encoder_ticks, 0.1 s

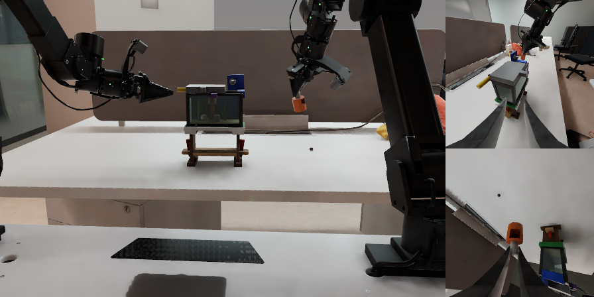R joints 9 122 122 -61 -8 129, 514 -190 176, 43 22 -88, -82 49 -28, 13. L joints -4 100 57 22 59 22, 420 114 181, 38 -91 -18, -92 -38 -2, 29. Camera -474 -85 264, 97 8 -23, 8 -100 0
2156,3436,3439,1358,1952,3514,13,2003,3186,2693,2303,2722,2299,29

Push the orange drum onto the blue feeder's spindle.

2220,3315,3401,1347,2046,3283,0,2003,3186,2693,2303,2722,2299,30
